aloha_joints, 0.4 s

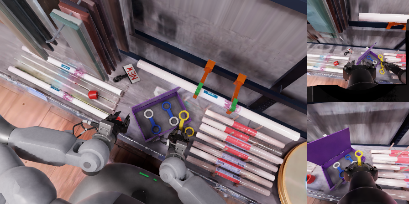R joints -31 58 -48 103 74 -9 60, 457 -22 102, 71 15 -69, 15 -99 -6, 16. L joints 34 -26 35 -143 -94 5 -84, 362 204 275, 66 10 -74, 14 -99 0, 34. Camera 181 -19 1291, 26 13 -96, 45 -89 0
[0.597, -0.457, 0.617, -2.492, -1.641, 0.086, -1.462, 0.35, -0.545, 1.008, -0.838, 1.799, 1.290, -0.154, 1.047, 0.16]

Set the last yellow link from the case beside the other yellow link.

[0.597, -0.457, 0.617, -2.492, -1.641, 0.086, -1.462, 0.36, -0.720, 1.129, -0.776, 1.789, 1.157, 0.002, 1.300, 0.00]
